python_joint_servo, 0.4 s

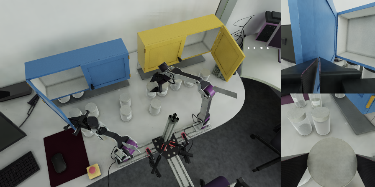R joints 21 102 77 -34 -29 -42, 371 -58 161, 23 61 -76, 94 -33 2, 77. L joints 30 72 23 49 -19 1, 291 530 244, 66 75 -1, 75 -66 0, 0. Camera -294 315 1273, 49 -21 -85, -38 -92 1
right.servo_j([0.367, 1.786, 1.338, -0.590, -0.509, -0.727])
right.gripper.move(0.077)
left.servo_j([0.520, 1.263, 0.398, 0.861, -0.327, 0.020])
left.gripper.move(0.000)

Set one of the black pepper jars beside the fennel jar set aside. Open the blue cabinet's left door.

right.servo_j([0.349, 2.006, 1.493, -0.732, -0.636, -1.064])
right.gripper.move(0.037)
left.servo_j([0.966, 1.441, 0.513, 0.917, 0.091, 0.021])
